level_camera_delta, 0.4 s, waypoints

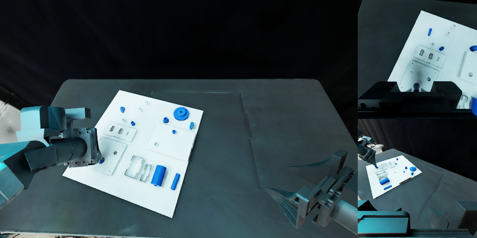R 218 369 54, -48 53 70, 83 0 56, 73. L -276 474 140, -4 89 46, 100 0 8, 27. Camera 530, -2 86 51, 100 3 0

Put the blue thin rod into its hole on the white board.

R499500500500500500500 L536441487510499501508
